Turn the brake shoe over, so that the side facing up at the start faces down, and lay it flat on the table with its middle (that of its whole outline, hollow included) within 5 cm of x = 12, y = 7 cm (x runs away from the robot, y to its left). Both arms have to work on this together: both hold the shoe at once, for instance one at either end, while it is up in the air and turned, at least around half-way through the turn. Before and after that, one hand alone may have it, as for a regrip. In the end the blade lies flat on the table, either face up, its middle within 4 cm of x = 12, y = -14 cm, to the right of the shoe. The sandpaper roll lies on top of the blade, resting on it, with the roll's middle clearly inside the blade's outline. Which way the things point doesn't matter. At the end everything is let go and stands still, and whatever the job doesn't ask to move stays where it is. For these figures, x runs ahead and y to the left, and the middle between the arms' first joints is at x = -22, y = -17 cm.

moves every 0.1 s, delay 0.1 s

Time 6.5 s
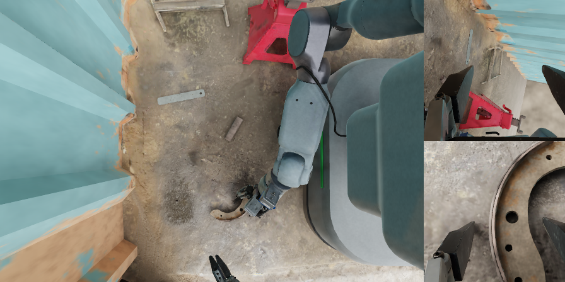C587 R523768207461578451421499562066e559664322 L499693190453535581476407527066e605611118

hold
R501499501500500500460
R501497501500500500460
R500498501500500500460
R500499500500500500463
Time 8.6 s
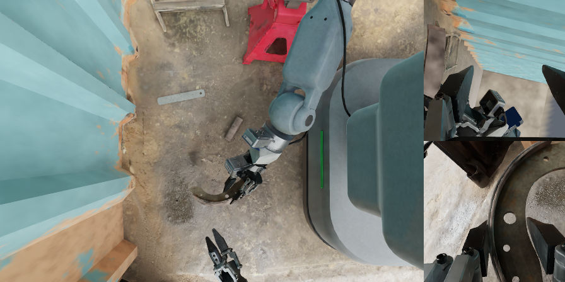C587 R507712224452552429452552570037e573648359 L497688207454504589477403492066e597626123

R477433519477513495490e525484519 L494495529520499499500
R477435520478513495490e526487515 L494495529520500499500e465522513
R485451514483509496490 L495497528519500499500
R489465509489506499490 L495498526518500500500
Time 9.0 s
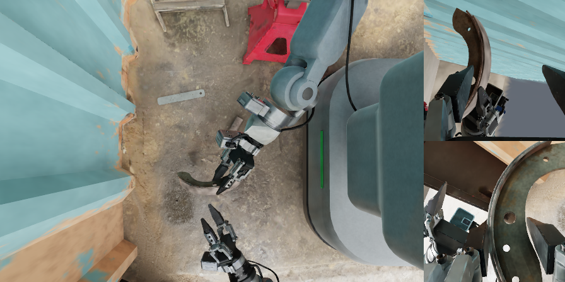C587 R498687233442533425471577557037e582641367 L494684223453474585477411460066e586638130

R495482502494502500490 L498501517512500499500e474514513
R498489499 L498502509507500499500
R499494498 L498503499
R499495499 L500503497
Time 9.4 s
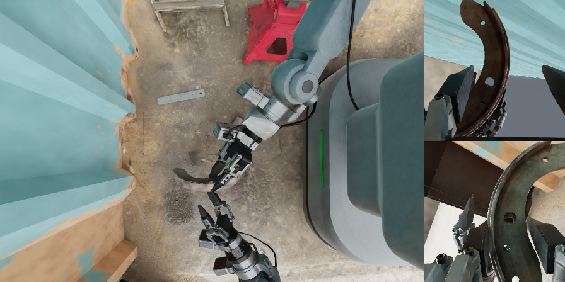C587 R497684234441530425473580554037e583640369 L493683230454463581476418448066e579644136

R499495499 L501503493
R499495499 L501502493
R499496499 L500502493
R500497499 L500502493
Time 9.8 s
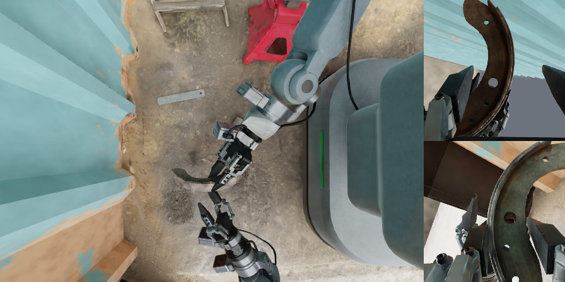C587 R497684234441530425472580553037e583640369 L493683230454463580475418448066e579645136

R500497499 L500501495
R499498499 L500501497
hold
hold
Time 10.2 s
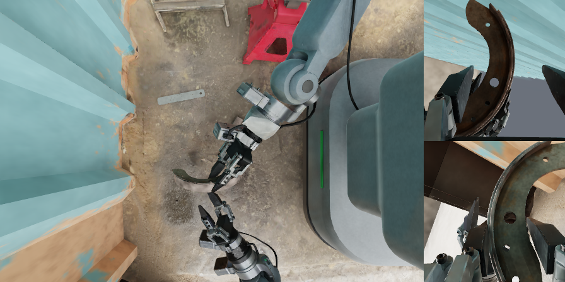C587 R497683234441529425472580553037e583640369 L493684228453463580476418448066e579644136

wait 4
L498499502
L497498505
L494496512
L491494518e483498500
L489492520e478497500
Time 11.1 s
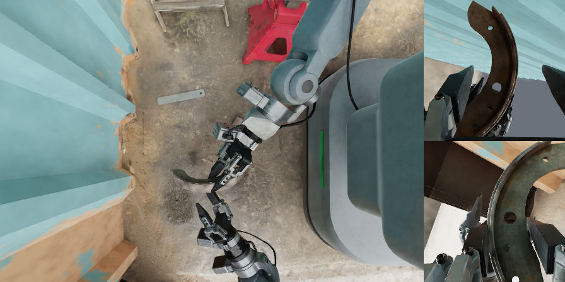C587 R497683234441529425472580553037e583640368 L490683232452463580476418448066e577644136

L491493521
L494496515
L496496511
L498498506500500500460e487495498
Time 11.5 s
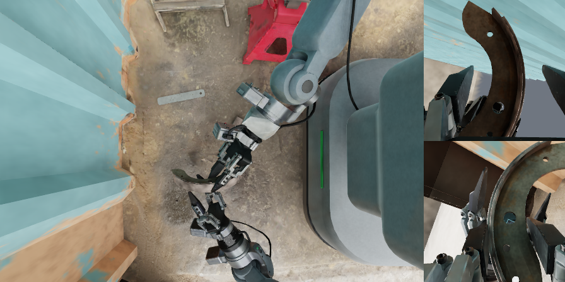C587 R497683234441529425472580553037e583640368 L487681237453463580476418449066e571644137

L499498504500500500460e485493496
L502500503499501500460
L501500501500500500463
L501499500500500500467
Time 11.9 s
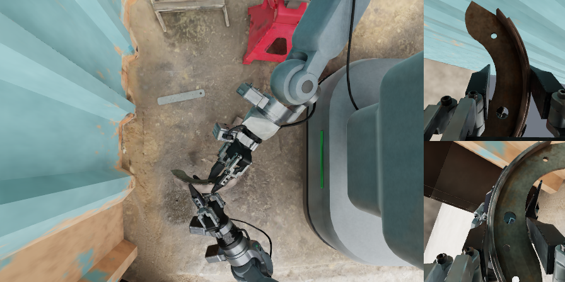C587 R497682233441529425472580553037e583640368 L487681238453464580476418449034e568642136

L501499500500500500467
L501499501500500500467
R500501501
R500501501
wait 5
R500501501497500500490 L500500500497501500490
R500501500494500500490 L500501500494501500490
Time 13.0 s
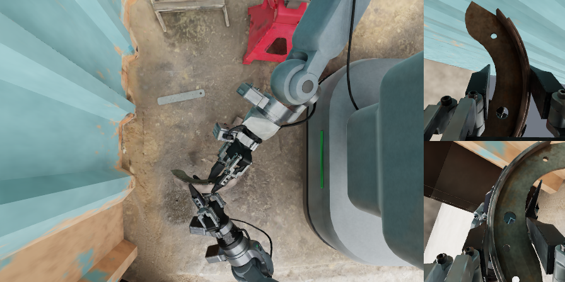C587 R497682233441528424472581551037e584640368 L487681238453465581476417450034e569640134

R500500500486501500490 L500501500486500501490
R499498499479501500490 L499500500479500501490
R499498499476500501490 L500499499476500500490e501459470
R499497499475500501490 L499499499476500501490e501459473
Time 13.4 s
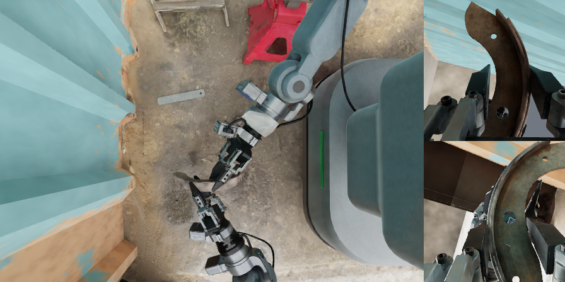C587 R497682233441511420473590533037e586642366 L487682238453484587476408470034e570632128

R499498499475501501490 L500500500476500500490
R499498499475501501490e511527469 L500500499476500500490
R500497499475500501490e509527465 L500498499476500501490
R499497500474500501490 L500499499476501501490
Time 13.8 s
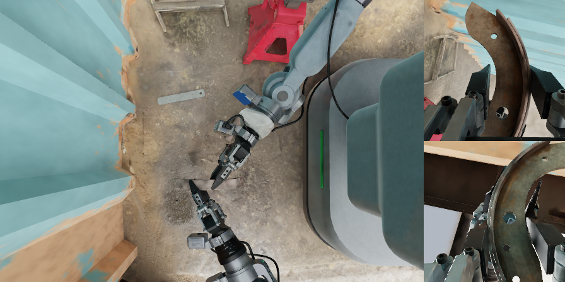C587 R497681232440483422472596500037e589651356 L487683237453515587476403504034e571617119

R499497500474500501490 L500499499475500500490
R499497500474500501490 L499498499475500500490
R499497500476501501490 L500498499477500501490
R499497500478501501490 L499498498479500501490
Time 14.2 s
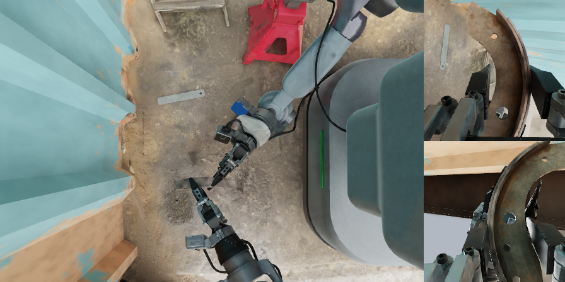C587 R497680232440453435472588462037e589661340 L487683236453548574477413542034e571609115

R499498500485500501534 L499498499486500500490
R499498500491500501534 L499498500493500500490e499505502
R499499501496500500530e502503490 L499499501e501505501
R501501499498500499512e504502494 L497497501
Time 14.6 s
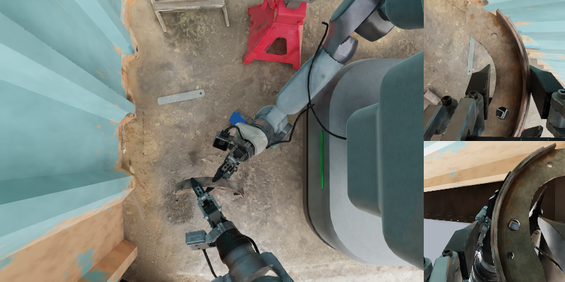C587 R496679232441443443471581449068e587665330 L488683236453559566476420554034e570608115

L497498499
R502500499 L497497498
R503499498 L497492490
R503499498 L497487481
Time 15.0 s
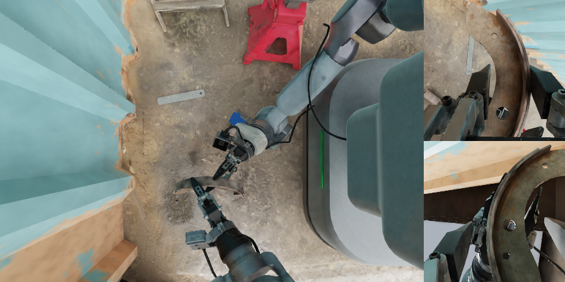C587 R496679232440443444471581449070e588665330 L488682235454558567476419554034e571606115

R502499499501499500476 L496491472496501502490
R500499500502499500476 L497498468493502502490
R494499502510498499483 L499523467485503503490
R489499503517498498500 L499544468478504504490
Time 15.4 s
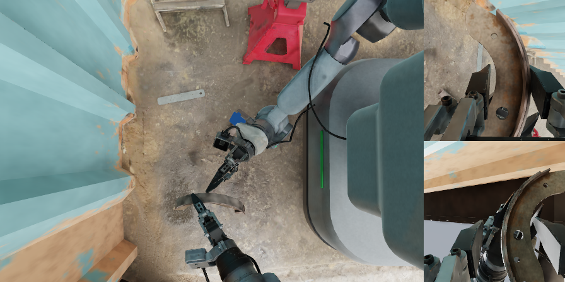C587 R496680232440446441473583452048e588664333 L488682225454563563479424562034e574600113

R483494509524497498500 L502559471475505503490
R481492508528495498500 L503562472474506503490
R479488509530495498500e497469550 L504565472474506503490e492536512
R479485507529495498500e494470541 L505565472474505503490e494540515
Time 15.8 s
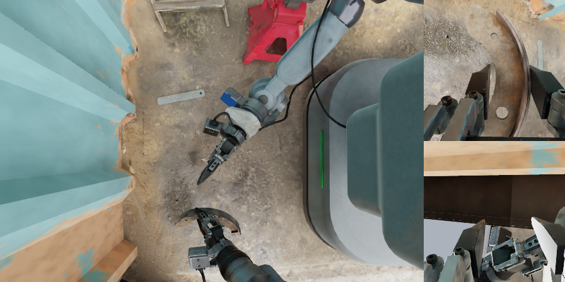C587 R489683235441476423480597485047e587655351 L489704212454579540490451587034e571608115

R481485507529495498500 L505566471474505503490
R480487507530495498500 L505566471474506503490
R481489508529495498500 L505563473477505502490
R482491510528494498500 L506560476480504501490
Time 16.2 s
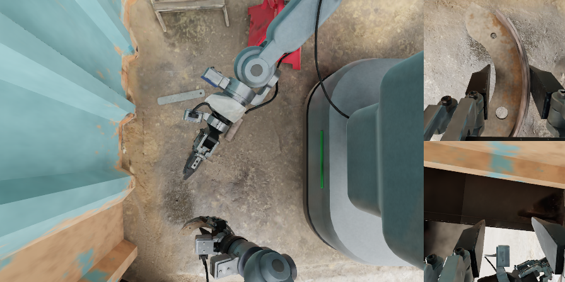C587 R481683240446516417486595528047e581644365 L490729202452587513501486599034e567623122

R486510521527495498500 L503550483487502501490e500531520
R488523531525496499500e485488508 L502544490494500500490e503526517
R494543541524496497500e492490507 L500541493
R494548545523497497500 L498541493
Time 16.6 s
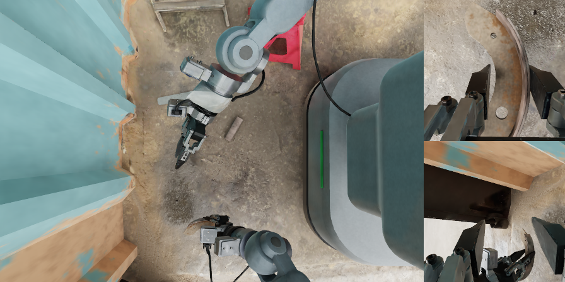C587 R476692251454551427486577563047e573637370 L491749198451587502504500600034e566635130

R493554551524498497500 L499537494
R495554549523497497500 L501534493
R494554549523497497500 L500524494
R494554550524497497500 L500517495
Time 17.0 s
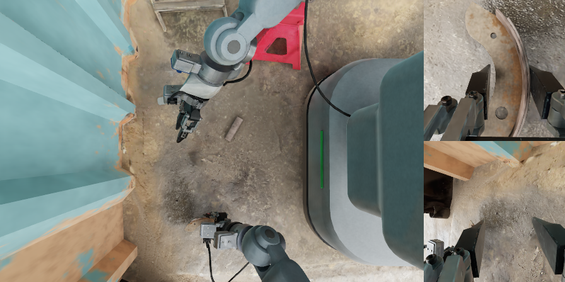C587 R474714272460574447485552584047e568634371 L492762198451587501504500600034e566641135

R495553548523497497500e478495498 L498509496
R495553547523497497500e476495496 L498506497e504505504
R495553550524497497500 L499503497499500500527e504504502
R495553549523497497500 L500502497499499500527
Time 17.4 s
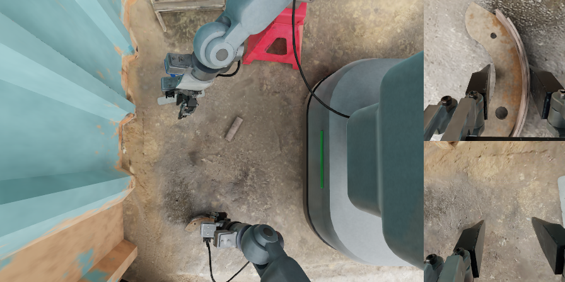C587 R472735291465589472482523596047e561634368 L492764197451587501504501600035e566643137

R496551543520498497500 L499500498499499500524
R497549539518498497500e476504485 L500501498500500500508
R499542524511499498500e477501488 L500501498
R497535514506500499500 L500502497
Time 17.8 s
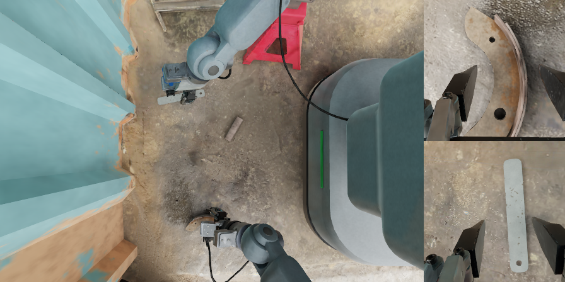C587 R471751304468594491480503598047e554637363 L491764198451587501504501600060e566643137

R499525506 L500502496
R499516504 L500501497
R499507504e494496500
R500503502e494495502
